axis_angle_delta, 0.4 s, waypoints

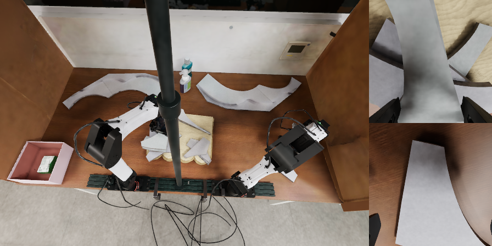R 193 -524 57, 0 -1 -100, -31 -95 1, 94. L 236 98 111, -1 0 -100, -36 -93 0, 54. Camera -147 -30 916, 48 3 -87, 5 -100 -1

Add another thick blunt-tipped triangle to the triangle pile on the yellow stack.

right position: 0.5 0.6 -0.7; rotation: 0.32 -0.06 0.95 2.6; gripper: 9.5
left position: 0.2 0.4 0.2; rotation: -0.01 -0.31 0.95 1.6; gripper: 1.4
